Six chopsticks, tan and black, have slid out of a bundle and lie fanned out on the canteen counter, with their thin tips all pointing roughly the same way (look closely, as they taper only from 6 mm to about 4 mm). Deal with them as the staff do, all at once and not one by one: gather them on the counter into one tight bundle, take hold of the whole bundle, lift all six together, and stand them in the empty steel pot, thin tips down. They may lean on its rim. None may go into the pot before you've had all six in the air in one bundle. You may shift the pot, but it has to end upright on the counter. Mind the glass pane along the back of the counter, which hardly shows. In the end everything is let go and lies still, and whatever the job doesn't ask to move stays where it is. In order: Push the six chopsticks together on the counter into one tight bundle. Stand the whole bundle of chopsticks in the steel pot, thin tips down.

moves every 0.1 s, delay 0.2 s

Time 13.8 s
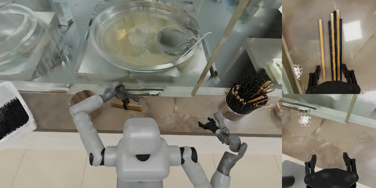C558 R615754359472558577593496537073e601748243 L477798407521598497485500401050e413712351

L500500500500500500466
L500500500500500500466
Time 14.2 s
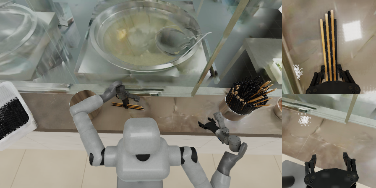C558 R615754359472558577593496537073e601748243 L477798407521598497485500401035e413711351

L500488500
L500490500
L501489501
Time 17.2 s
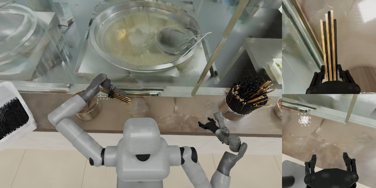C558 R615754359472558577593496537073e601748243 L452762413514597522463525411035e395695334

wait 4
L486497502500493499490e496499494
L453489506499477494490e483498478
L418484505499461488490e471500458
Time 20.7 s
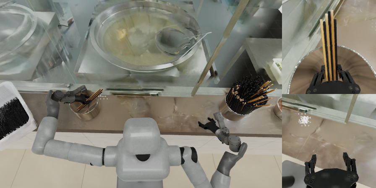C558 R615754359472558577593496537073e601748243 L404769406558572537549505413035e378708303

L498505498499499497490
L497506498500500496490e501497502
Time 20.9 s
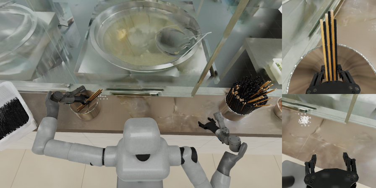C558 R615754359472558577593496537073e601748243 L403770406559572537549504413035e378708303

L496506498500500497490
L496505499499499498490
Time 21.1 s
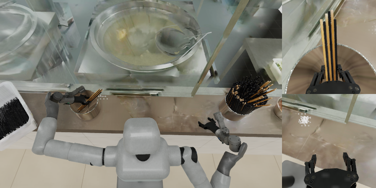C558 R615754359472558577593496537073e601748243 L403770405561570537550503413035e378708303

L498503500500500497490
L498505499500500497490
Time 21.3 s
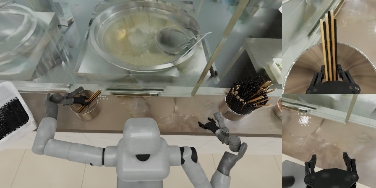C558 R615754359472558577593496537073e601748243 L402772405562569537550502413035e378708303

L498506498499499497490
L498506498499500497490
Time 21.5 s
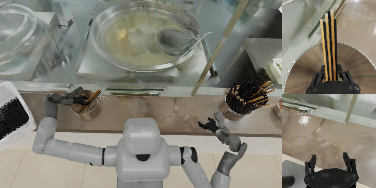C558 R615754359472558577593496537073e601748243 L402772405564567538550501413035e379708304

L498506498500500497490
L498504499
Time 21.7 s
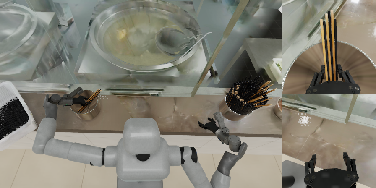C558 R615754359472558577593496537073e601748243 L402773405566565538550499414035e379708304

L499503499
hold
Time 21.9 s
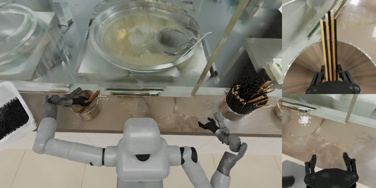C558 R615754359472558577593496537073e601748243 L402773405567564538550499414035e379708304

hold
hold
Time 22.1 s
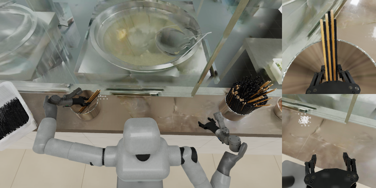C558 R615754359472558577593496537073e601748243 L402773405567564538550499414035e379708304

L500501500500500500521
L500501500500500500521
L500500500500500500518
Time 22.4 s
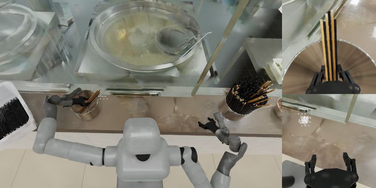C558 R615754359472558577593496537073e601748243 L402774405567564538550499414036e379708304

hold
hold
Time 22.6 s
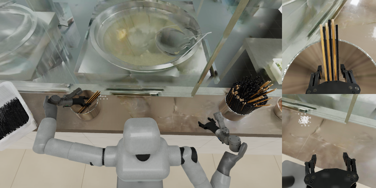C558 R615754359472558577593496537073e601748243 L402774405567564538550499414053e379708304

hold
hold
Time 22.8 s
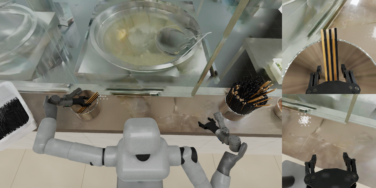C558 R615754359472558577593496537073e601748243 L402774405567564538550499414054e379708304

L499495500499500502500
L499490500499499504500
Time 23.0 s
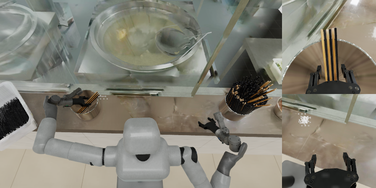C558 R615754359472558577593496537073e601748243 L402774405567564538550499414055e379708304

L501485501500499504500
L502483501501499503500
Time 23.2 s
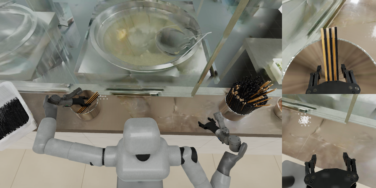C558 R615754359472558577593496537073e601748243 L401773404565566537551499414055e379708304

L502483502501500503500
L501483502500500504500
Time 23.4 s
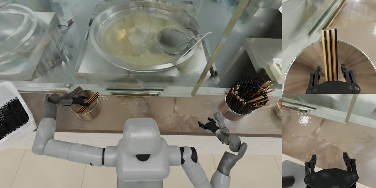C558 R615754359472558577593496537073e601748243 L401770404562569537552500414055e378708302

L501483501500499504500
L501483501501499504500
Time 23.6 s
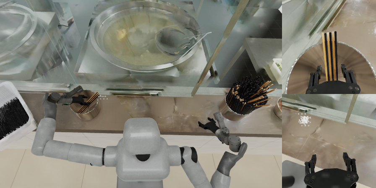C558 R615754359472558577593496537073e601748243 L401767404560571537552501415055e378708301

L501484501501500504500
L502484501500500503500
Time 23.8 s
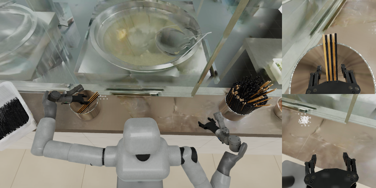C558 R615754359472558577593496537073e601748243 L401765404558573537553502415055e378707301

L501484501500499504500
L501484501500499504500
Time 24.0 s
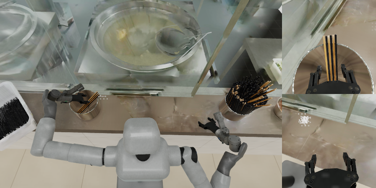C558 R615754359472558577593496537073e601748243 L401762404555575537553503415055e378707300

L502483501500500503500
L501484501500500504500
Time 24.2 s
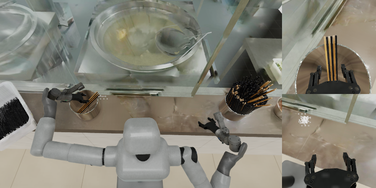C558 R615754359472558577593496537073e601748243 L401759404552577537554504416055e378706300

L502489502
L503494502
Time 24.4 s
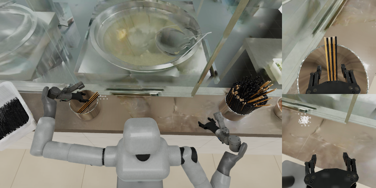C558 R615754359472558577593496537073e601748243 L400757404550579537554505416055e378706300

L501498500
L501498500
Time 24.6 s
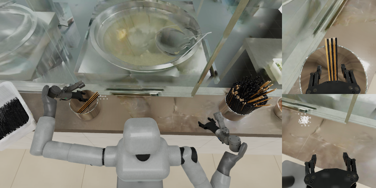C558 R615754359472558577593496537073e601748243 L401756404549579537554506416055e378706300

L501498501
hold
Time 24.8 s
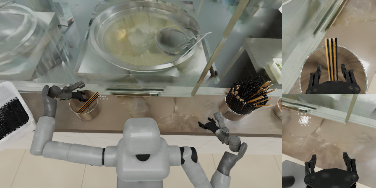C558 R615754359472558577593496537073e601748243 L401756404549579537554506416055e378706300

hold
hold
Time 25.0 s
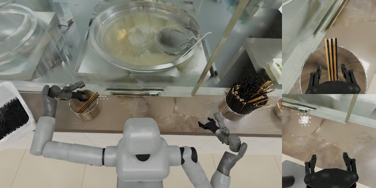C558 R615754359472558577593496537073e601748243 L401756404549579537554506416055e378706300

hold
hold
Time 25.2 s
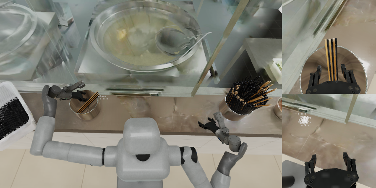C558 R615754359472558577593496537073e601748243 L401755404549579537554506416055e378706300

hold
hold
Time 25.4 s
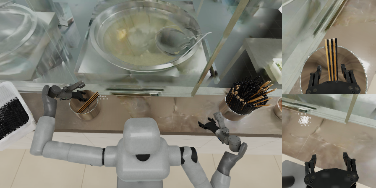C558 R615754359472558577593496537073e601748243 L401755405549579537554506416055e378706300

hold
hold
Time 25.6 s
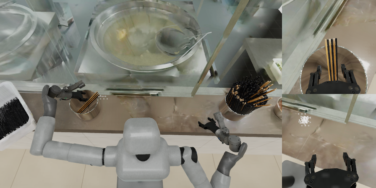C558 R615754359472558577593496537073e601748243 L401755405549579537554506416055e378705300

hold
hold
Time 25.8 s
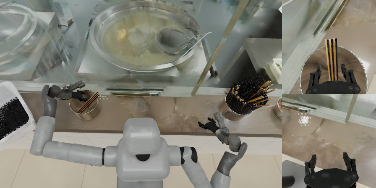C558 R615754359472558577593496537073e601748243 L401755405549579537554506416055e378705300

done
